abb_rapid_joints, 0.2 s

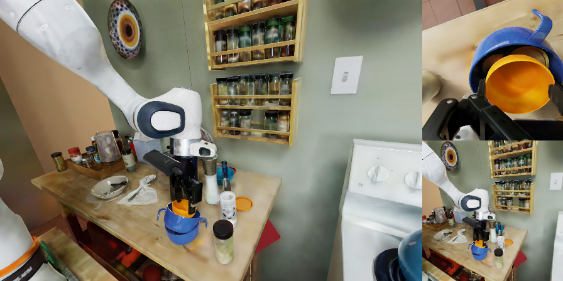R joints -16 -2 -12 -147 -7 135 -6, 343 -202 92, -20 2 -98, 31 95 -5, 72. Camera 17 -540 460, 78 53 -34, 53 -84 -8
MoveAbsJ [-16.2,-2.0,-12.4,-146.9,-6.6,135.0,-6.2], vmax, fine, tool0;
g_MoveTo 72.4;

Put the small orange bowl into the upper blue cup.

g_MoveTo 87.5;
